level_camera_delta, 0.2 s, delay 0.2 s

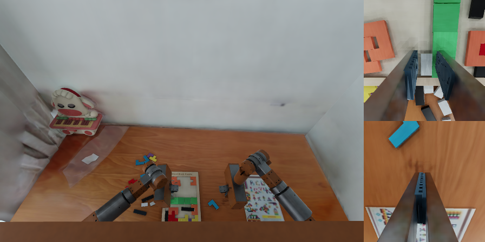R 210 829 267, -3 100 1, 0 -1 100, 0. L -57 855 279, 21 98 0, 0 0 -100, 20. Base. Camera 885, 0 75 66, 100 0 0

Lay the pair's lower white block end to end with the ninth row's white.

R500500500 L463488491499478512498 B500500500
